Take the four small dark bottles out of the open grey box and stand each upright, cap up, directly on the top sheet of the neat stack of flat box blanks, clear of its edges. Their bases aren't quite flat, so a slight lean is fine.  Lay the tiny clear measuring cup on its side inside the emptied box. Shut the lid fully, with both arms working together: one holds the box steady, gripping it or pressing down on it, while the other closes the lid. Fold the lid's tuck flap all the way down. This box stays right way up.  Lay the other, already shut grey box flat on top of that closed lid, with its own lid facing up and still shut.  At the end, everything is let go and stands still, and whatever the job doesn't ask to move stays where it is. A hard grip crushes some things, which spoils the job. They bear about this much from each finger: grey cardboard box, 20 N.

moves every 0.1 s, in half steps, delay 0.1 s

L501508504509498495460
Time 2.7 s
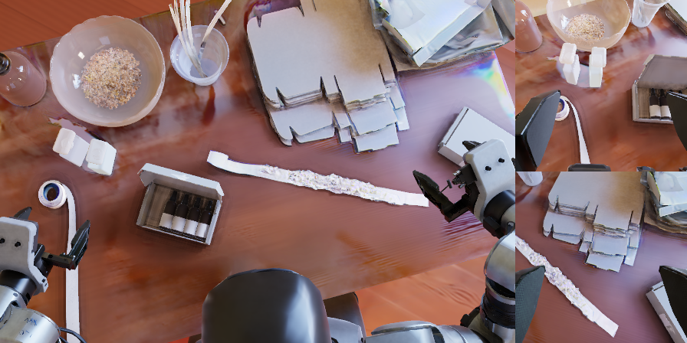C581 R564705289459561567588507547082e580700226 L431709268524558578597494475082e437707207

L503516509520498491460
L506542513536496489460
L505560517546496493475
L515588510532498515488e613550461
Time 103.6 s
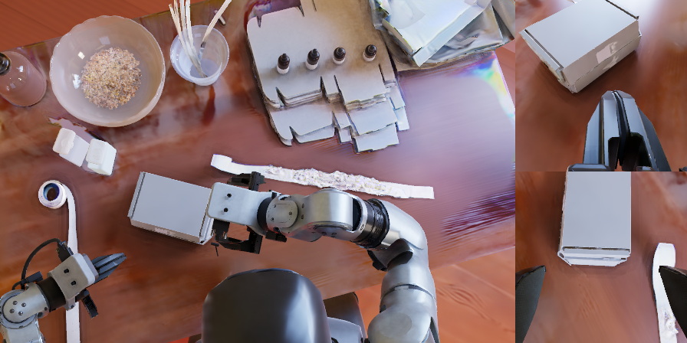C581 R485727271439577516525500597081e549703258 L447742253575549544550501413000e434698196

R499498496
hold
hold
hold
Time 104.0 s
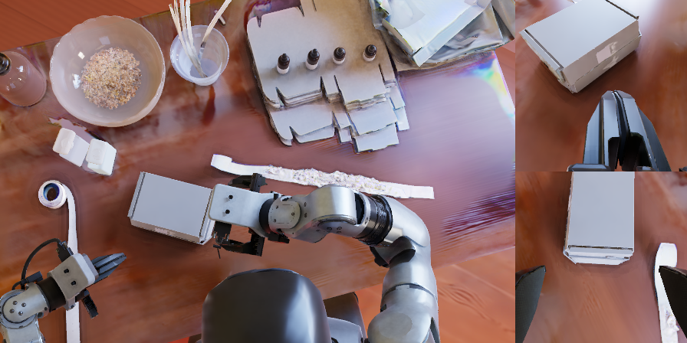C581 R485726270438577514524501597081e550702259 L447742253575549544550501413000e434698196

hold
hold
hold
hold
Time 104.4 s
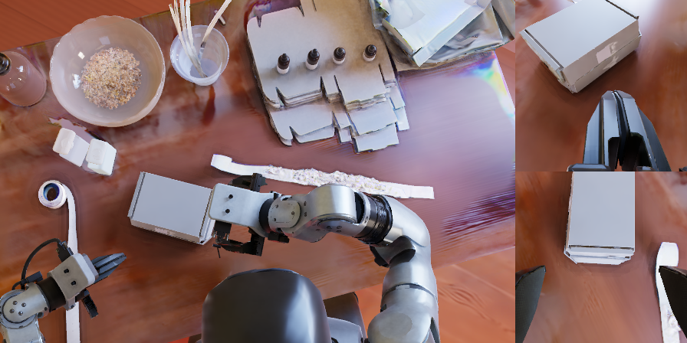C581 R485726270438577514524502597081e550702259 L447742253575549544550501413000e434698196

hold
hold
hold
hold
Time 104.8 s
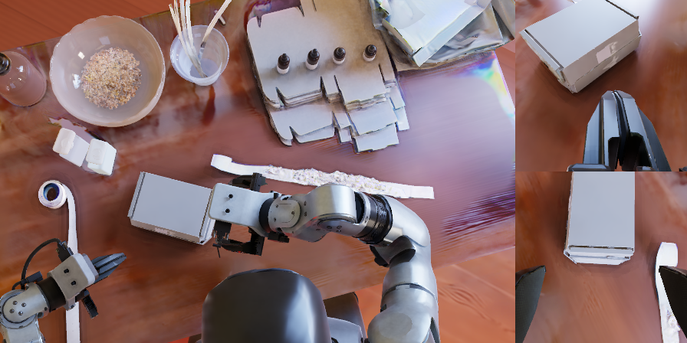C581 R485726270438577514524502597081e550702259 L447742253575549544550501413000e434698196

hold
hold
hold
hold
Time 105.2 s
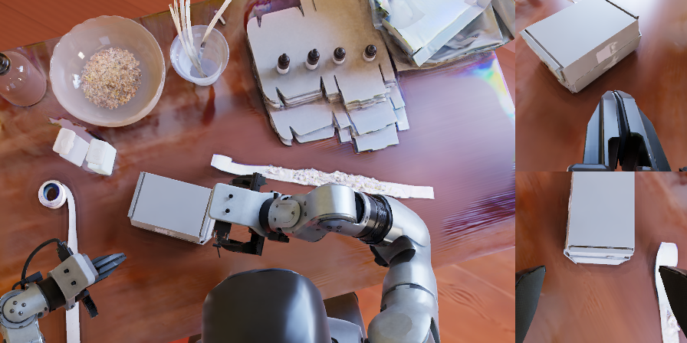C581 R485726270438577514524502597081e550702259 L447742253575549544550501413000e434698196

hold
hold
hold
hold
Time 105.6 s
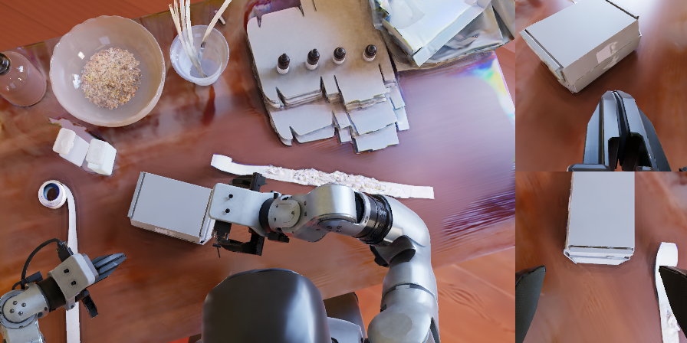C581 R485726270438577514524502597081e550702259 L447742253575549544550501413000e434698196

done
